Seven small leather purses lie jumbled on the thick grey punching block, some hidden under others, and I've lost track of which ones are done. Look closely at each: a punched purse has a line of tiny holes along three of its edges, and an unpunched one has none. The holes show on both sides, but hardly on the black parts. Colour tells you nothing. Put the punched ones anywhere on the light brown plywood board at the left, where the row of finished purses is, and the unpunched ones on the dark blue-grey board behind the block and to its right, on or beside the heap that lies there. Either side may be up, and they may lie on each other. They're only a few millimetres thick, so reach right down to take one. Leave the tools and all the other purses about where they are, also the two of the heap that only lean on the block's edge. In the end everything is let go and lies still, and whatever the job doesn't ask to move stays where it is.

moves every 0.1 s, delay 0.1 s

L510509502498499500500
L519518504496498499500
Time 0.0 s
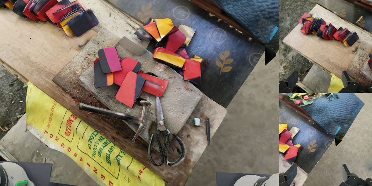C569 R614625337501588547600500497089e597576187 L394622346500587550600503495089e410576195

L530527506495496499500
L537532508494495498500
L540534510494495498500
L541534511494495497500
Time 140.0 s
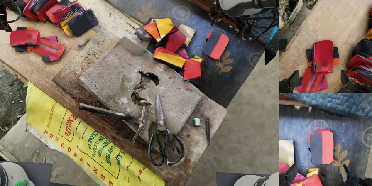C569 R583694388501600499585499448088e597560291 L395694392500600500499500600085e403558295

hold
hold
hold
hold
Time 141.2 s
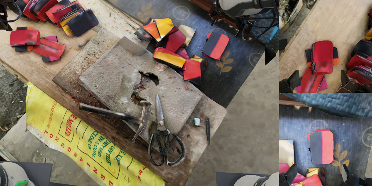C569 R583694388501600499585499448088e597560291 L395694392500600500499500600085e403558296

hold
hold
hold
hold
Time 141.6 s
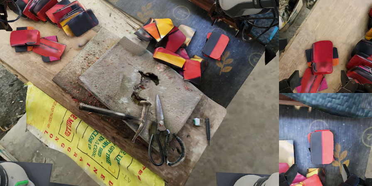C569 R583694388501600499585499448088e597560291 L395694392500600500499500600085e403558296

done
